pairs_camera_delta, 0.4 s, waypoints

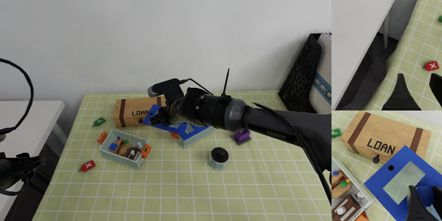R 5 14 588, -24 10 96, 91 -32 26, 24. L -334 134 435, -20 16 97, 92 -32 24, 37. Camera 567, -3 -67 -74

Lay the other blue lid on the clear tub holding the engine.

R: position x=-130 y=+43 z=-30 rotation rx=+1.0 ry=+0.2 rz=+0.2 grip=-12 | L: position x=+0 y=+0 z=+0 rotation rx=+0.1 ry=+0.1 rz=+0.0 grip=+1
